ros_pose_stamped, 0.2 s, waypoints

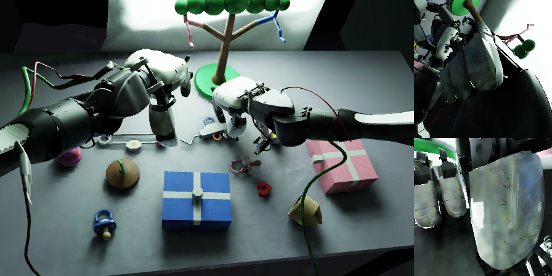R 481 47 11, -4 21 -98, -97 -25 -1, 16, tips 16 91 76, 15 50 80, 21 74 13, 40 72 5, 56 71 -7. L 402 175 165, -11 -57 -81, 96 -28 6, 95, tips 19 -129 80, 21 -9 84, 20 -73 15, 36 -72 4, 53 -71 -8. Camera -5 209 702, 54 -14 -83, -9 -99 11
right_pose: {position: {x: 0.4812, y: 0.0469, z: 0.0108}, orientation: {x: -0.786, y: 0.608, z: 0.081, w: 0.072}}
right_gripper: {position: 0.0156}
right_thumb: {thumb_x: 0.0158, thumb_y: 0.0914, thumb_z: 0.0760}
right_index: {index_x: 0.0152, index_y: 0.0499, index_z: 0.0800}
right_middle: {middle_x: 0.0213, middle_y: 0.0744, middle_z: 0.0130}
right_ring: {ring_x: 0.0395, ring_y: 0.0720, ring_z: 0.0048}
right_little: {little_x: 0.0560, little_y: 0.0711, little_z: -0.0075}
left_pose: {position: {x: 0.4021, y: 0.1749, z: 0.1655}, orientation: {x: 0.768, y: 0.562, z: -0.226, w: 0.208}}
left_gripper: {position: 0.0950}
left_thumb: {thumb_x: 0.0190, thumb_y: -0.1294, thumb_z: 0.0805}
left_index: {index_x: 0.0214, index_y: -0.0089, index_z: 0.0841}
left_middle: {middle_x: 0.0199, middle_y: -0.0731, middle_z: 0.0152}
left_ring: {ring_x: 0.0360, ring_y: -0.0724, ring_z: 0.0039}
left_little: {little_x: 0.0526, little_y: -0.0710, little_z: -0.0075}

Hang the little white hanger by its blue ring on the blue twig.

right_pose: {position: {x: 0.4794, y: 0.0270, z: 0.0708}, orientation: {x: -0.788, y: 0.600, z: 0.034, w: 0.134}}
right_gripper: {position: 0.0000}
left_pose: {position: {x: 0.4026, y: 0.1739, z: 0.1655}, orientation: {x: 0.768, y: 0.563, z: -0.226, w: 0.206}}
